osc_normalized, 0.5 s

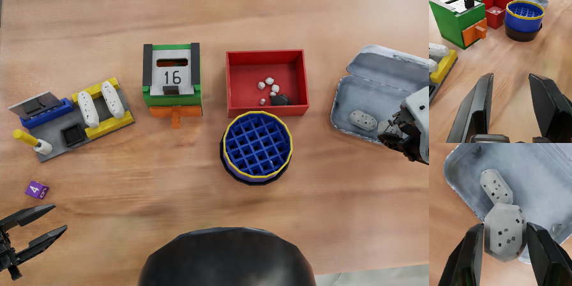R 281 -311 58, 47 25 -85, 43 -90 -3, 34. L 147 247 151, 48 -81 -34, -85 -53 7, 32. Camera 113 16 689, 25 -1 -97, -4 -100 0

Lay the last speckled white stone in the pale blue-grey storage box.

[0.081, -0.062, -0.147, -0.039, -0.003, -0.093, 1.00, 0.000, 0.000, 0.000, 0.000, 0.000, 0.000, 0.24]
